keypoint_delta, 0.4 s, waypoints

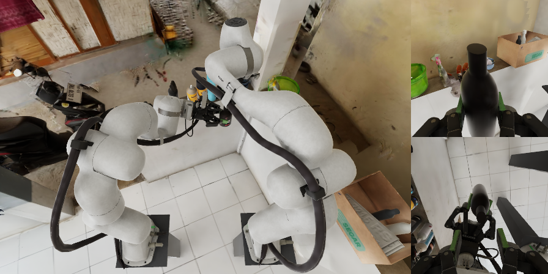R 84 750 620, -1 100 -3, 28 -2 -96, 56. L 90 891 613, 97 21 -10, -10 -1 -100, 46. Camera 1186, -1 87 49, 100 1 0

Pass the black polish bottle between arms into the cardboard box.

R501484499504499502501503510 L502497508503501544495500465
